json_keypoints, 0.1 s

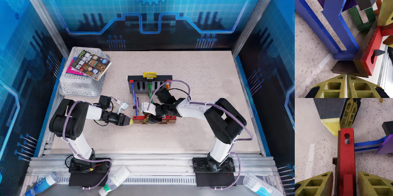R 238 26 68, -1 72 -69, 100 1 0, 27. L 226 112 33, -2 -86 -51, -44 -45 78, 0. Camera -151 12 970, 49 1 -87, 0 -100 -1
{"right": {"points": [239.2, -60.5, 151.8, 214.7, 25.5, 68.4, 261.9, 26.0, 68.4]}, "left": {"points": [228.5, 214.7, 94.2, 222.0, 107.0, 40.8, 230.8, 116.1, 25.2]}}

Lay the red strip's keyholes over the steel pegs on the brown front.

{"right": {"points": [239.5, -71.0, 161.0, 214.0, 15.5, 78.3, 261.5, 16.5, 78.4]}, "left": {"points": [224.4, 244.2, 108.1, 215.1, 136.6, 54.9, 223.4, 145.6, 39.1]}}
